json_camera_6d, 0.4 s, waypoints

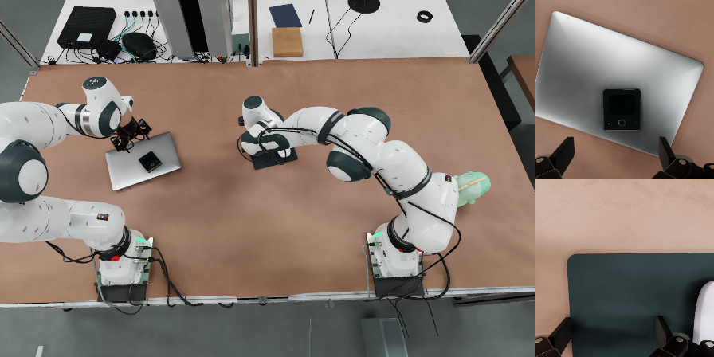R -40 -124 1401, 4 43 90, 96 -26 9, 90. L -525 -134 1226, 0 44 90, 74 -60 30, 89. Camera 1208, 1 -44 -90
{"right": {"position": [-0.040, -0.124, 1.401], "rotation": [-0.275, -0.866, 0.418, 0.961, -0.264, 0.085], "gripper": 0.090}, "left": {"position": [-0.525, -0.134, 1.226], "rotation": [-0.667, -0.670, 0.325, 0.745, -0.598, 0.295], "gripper": 0.089}}

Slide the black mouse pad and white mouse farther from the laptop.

{"right": {"position": [0.011, -0.136, 1.408], "rotation": [-0.257, -0.870, 0.421, 0.966, -0.249, 0.075], "gripper": 0.090}, "left": {"position": [-0.525, -0.134, 1.226], "rotation": [-0.669, -0.670, 0.323, 0.744, -0.599, 0.296], "gripper": 0.090}}
